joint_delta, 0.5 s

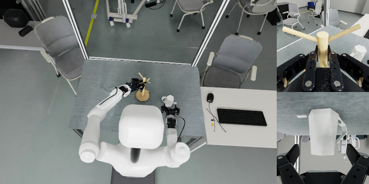R joints 0 0 0 -90 -95 -5 -25, 455 -285 87, 89 -11 -44, 12 99 0, 88. L joints -54 7 -58 -59 -41 -12 -16, 579 -59 237, 61 -73 -31, -77 -64 -2, 23. Camera -153 -2 1362, 49 -1 -87, 2 -100 3

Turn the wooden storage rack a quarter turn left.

R500500500500500500500501 L565407504403386920423477
